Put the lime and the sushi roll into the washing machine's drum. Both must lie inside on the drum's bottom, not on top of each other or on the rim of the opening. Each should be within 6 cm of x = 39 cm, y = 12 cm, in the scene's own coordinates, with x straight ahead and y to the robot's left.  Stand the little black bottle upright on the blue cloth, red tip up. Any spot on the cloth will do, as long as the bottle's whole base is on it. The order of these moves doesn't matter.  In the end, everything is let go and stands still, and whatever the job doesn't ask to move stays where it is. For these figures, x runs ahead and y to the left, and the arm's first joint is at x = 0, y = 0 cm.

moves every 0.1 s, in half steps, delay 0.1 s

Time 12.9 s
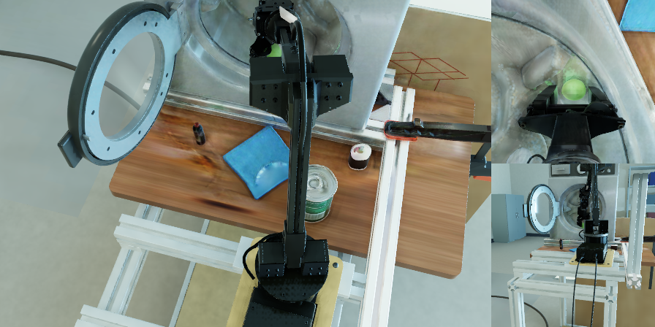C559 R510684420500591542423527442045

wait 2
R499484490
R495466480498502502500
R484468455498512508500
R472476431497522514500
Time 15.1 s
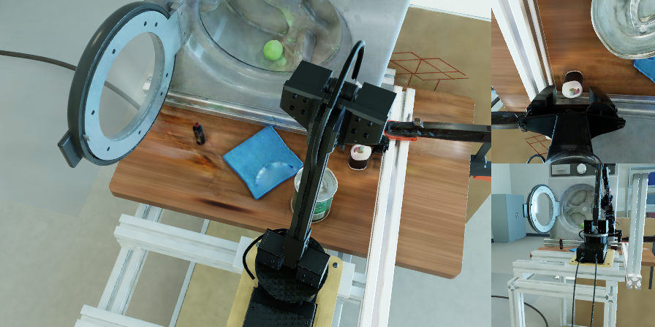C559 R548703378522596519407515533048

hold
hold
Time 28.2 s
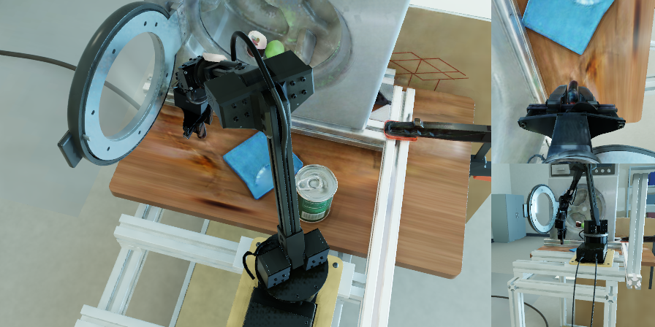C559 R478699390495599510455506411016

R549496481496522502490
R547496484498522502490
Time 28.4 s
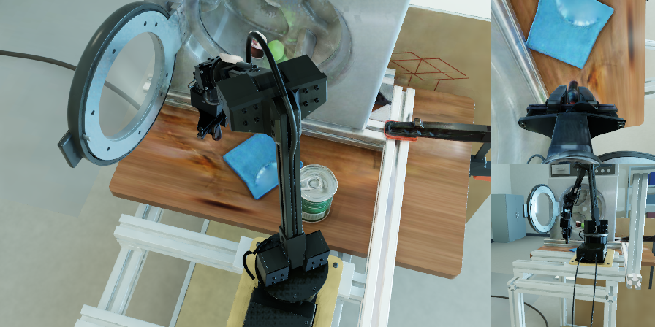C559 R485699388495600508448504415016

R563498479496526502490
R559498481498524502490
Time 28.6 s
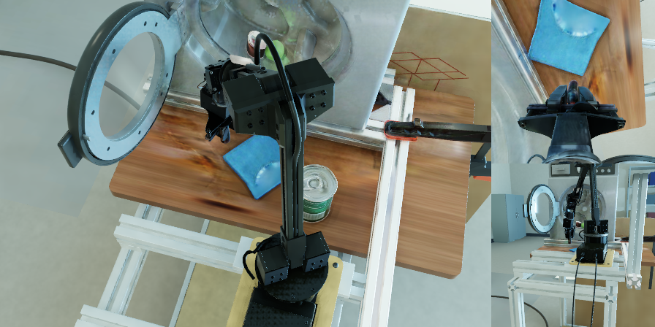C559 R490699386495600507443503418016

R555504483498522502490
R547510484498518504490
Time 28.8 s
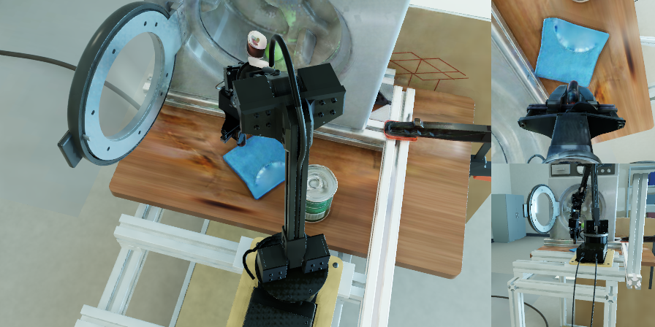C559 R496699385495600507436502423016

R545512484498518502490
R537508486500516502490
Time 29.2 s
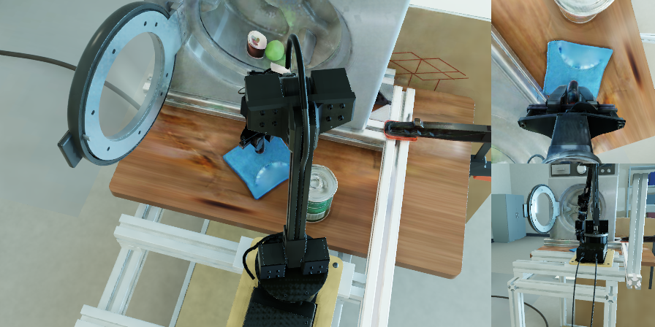C559 R504701383494600507429501429016

R510516491
R510516491
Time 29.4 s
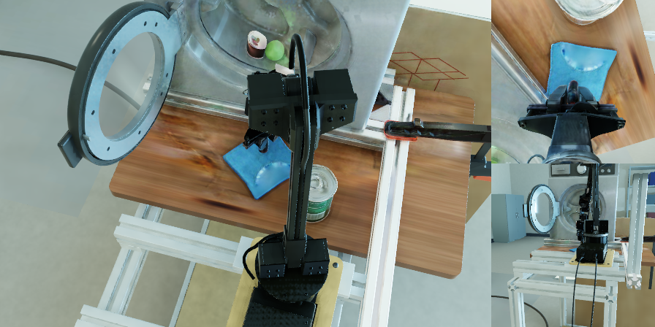C559 R505702383494599509429502430016

R510518491
R510518491496504500490
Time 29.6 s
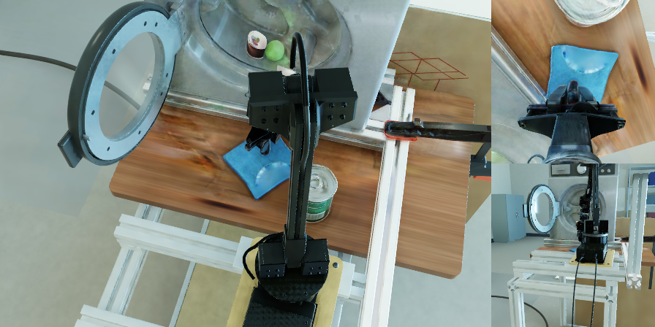C559 R506703383494599509429502430016

R509516489496506500490
R508512492
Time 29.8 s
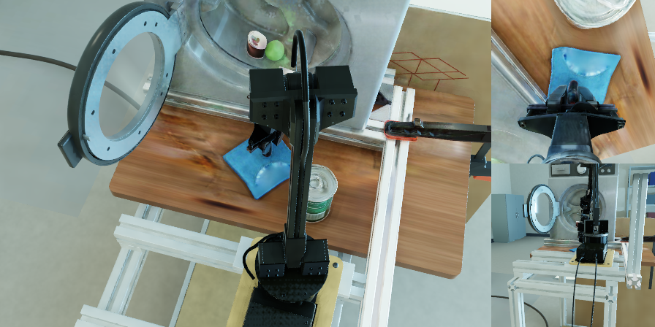C559 R507704383494599508428502431016

R504508492
R502506494
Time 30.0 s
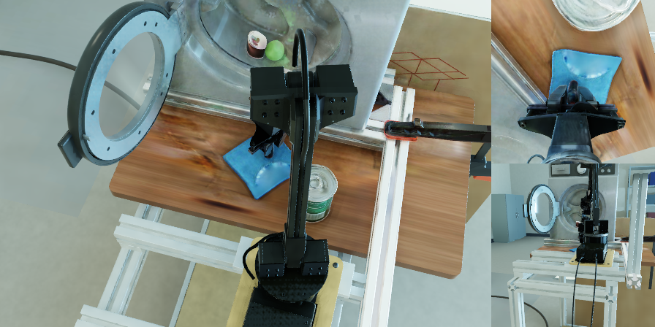C559 R508705382495600508428502431016

R502504494
R500504494
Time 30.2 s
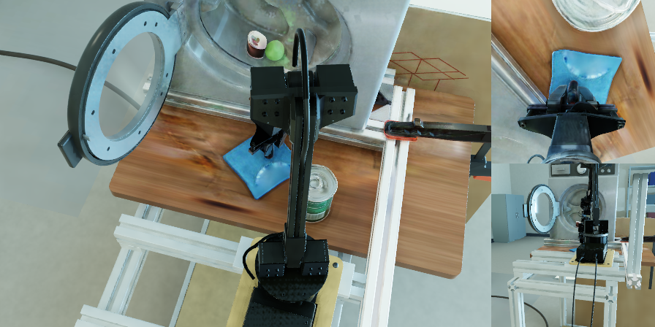C559 R508705382495600508427502431016

R500504494
R502504494
R502504494
R500504494
R500504494
R500502494
R502502494
R500504494
R500504494
R500504494
R500508494
R500508494498500500514
R502506492498502500511
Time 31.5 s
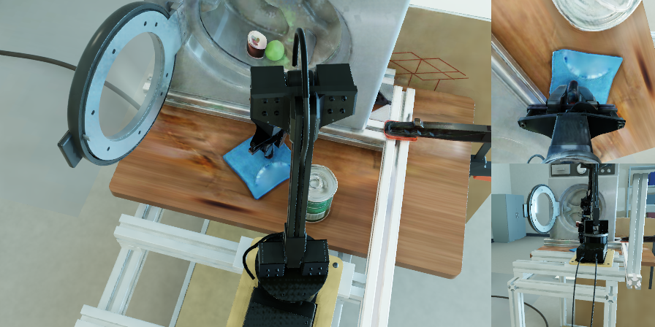C559 R508705383495599509427502431017

R502506492498502500508
R500504492
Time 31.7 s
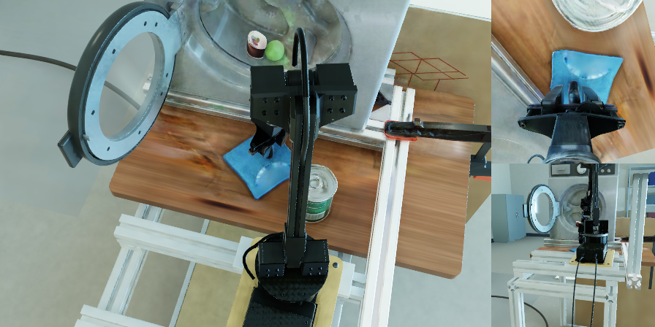C559 R508706383495599509427502431026

R500504494
R500504494
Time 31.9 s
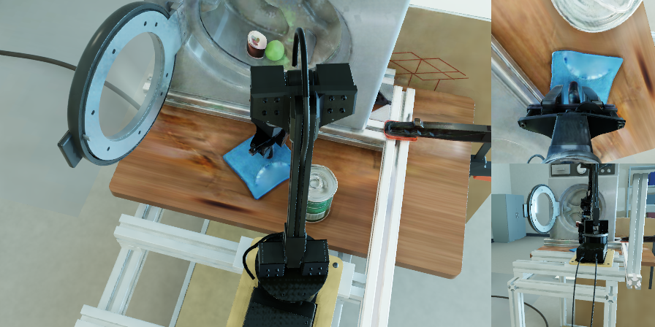C559 R508706382495599509427502431026

R502488492496500500523
R502472492496500500523
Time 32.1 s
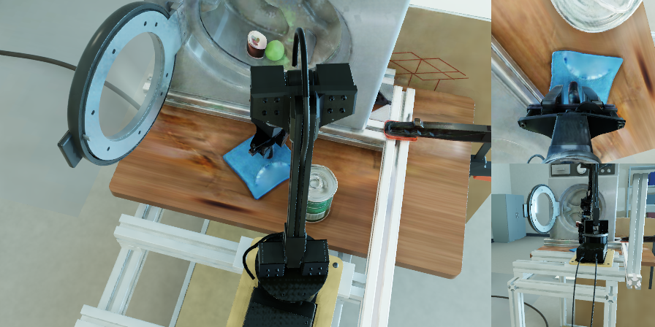C559 R508706382495599508427502431032

R504446494498502500512
R504428496
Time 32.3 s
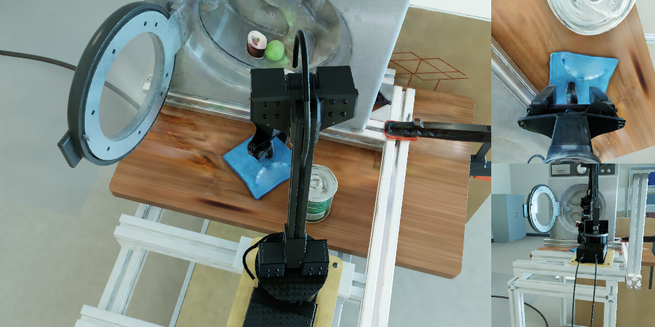C559 R507703381494600506428500431048

R504428502
R504434502
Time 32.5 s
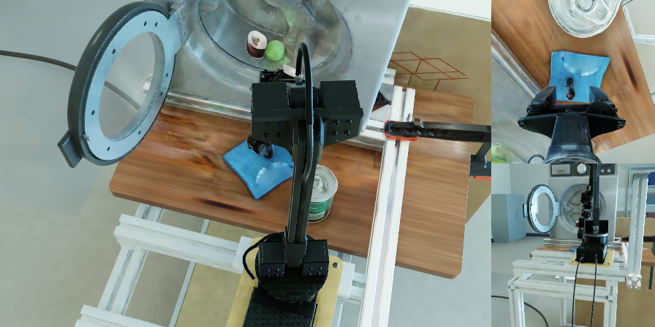C559 R507696380494600506428499431049

R504462502
R504484502
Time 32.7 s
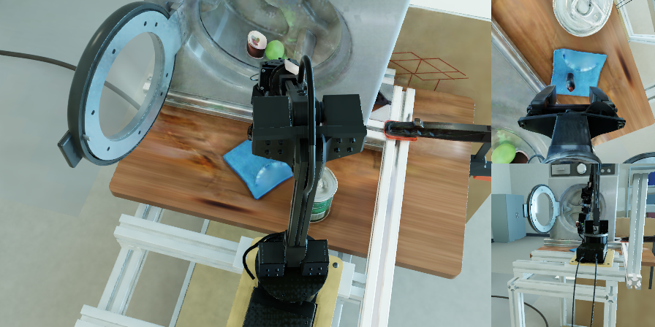C559 R508691381494600507428500431049

R504496498
R504498498
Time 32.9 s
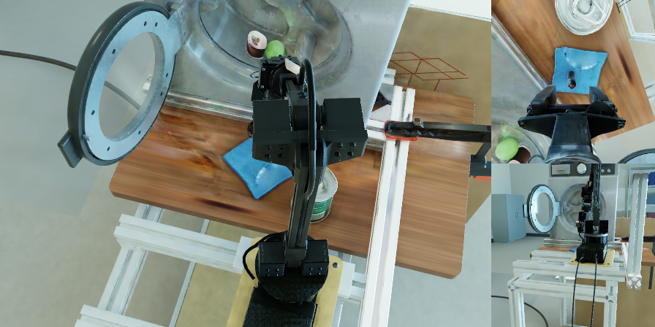C559 R508690381494600507428500431049

R504498498
R504496498
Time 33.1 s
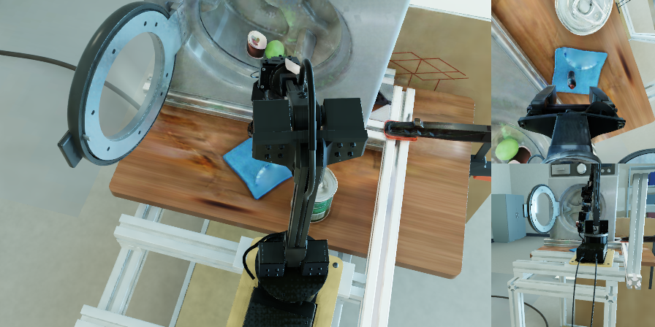C559 R508690381494600507428500431049

R504498498
R504498498
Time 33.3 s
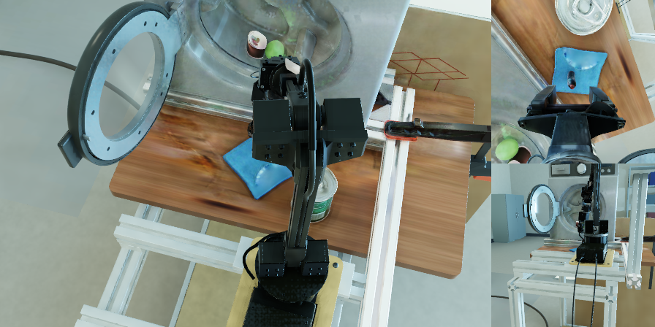C559 R508690381494600507428500431049

R504496498
R504496498
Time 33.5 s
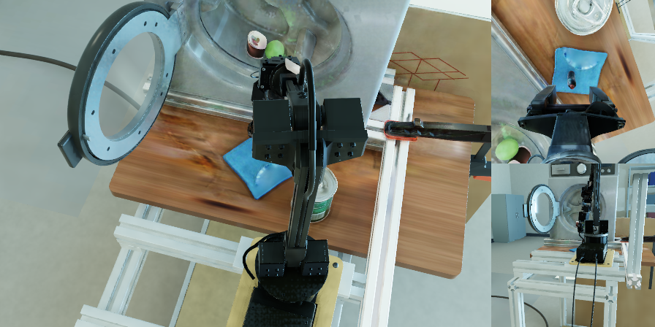C559 R508690381494600507428500431049

R504498498
R504498498
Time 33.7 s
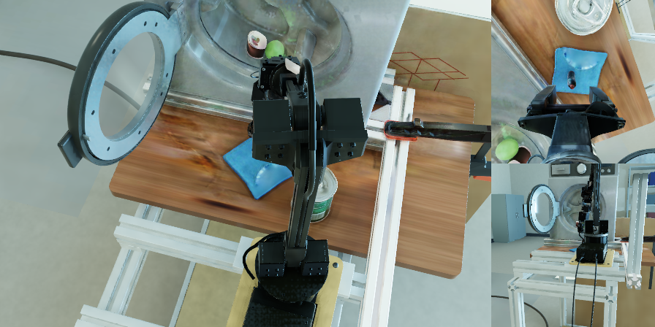C559 R508690381494600507428500431049

R502496498
R502496498
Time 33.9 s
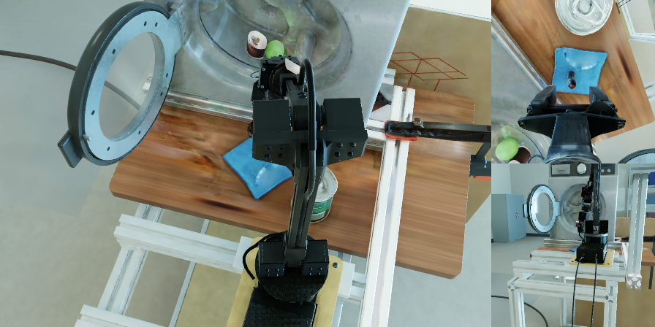C559 R508690381494600507428500431049

R504498498
R504498498
R504496498
R504496498
R504498498
R504498498
R504496498
R504496498
R504498498
done
